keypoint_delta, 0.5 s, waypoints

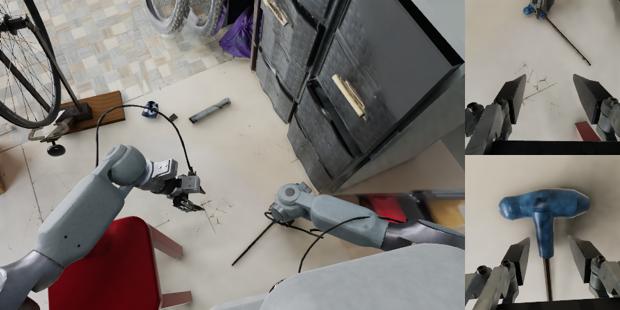R 166 1174 221, -1 100 0, 68 0 -73, 45. L -90 952 236, 56 83 -9, 1 -11 -99, 53. Camera 1194, 0 93 38, 100 0 0

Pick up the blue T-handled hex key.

R502504501531500467470499533 L500500500500500504500499495
